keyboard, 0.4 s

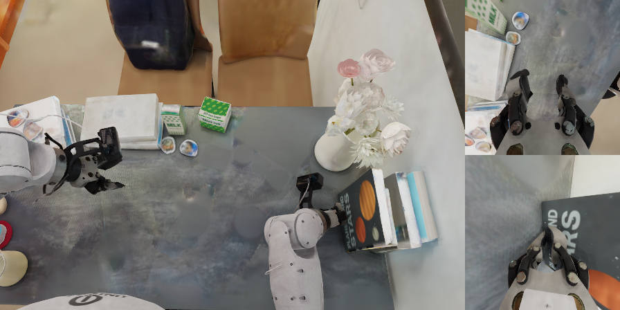R 280 849 161, 67 67 31, 71 -71 -1, 0. L -305 703 230, 47 86 17, 33 0 -94, 49. Camera 871, -2 93 37, 100 2 0

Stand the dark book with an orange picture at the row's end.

R> d18
